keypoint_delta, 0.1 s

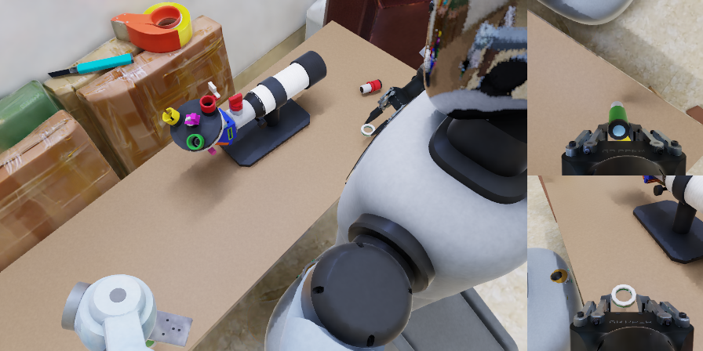R 286 897 684, -67 68 -31, -37 6 93, 36. L -227 826 144, -16 98 8, -19 5 -98, 30. Camera 1415, 0 86 51, 100 0 0

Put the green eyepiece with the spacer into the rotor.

R482495495494504528519501460 L506498510506498535497501475
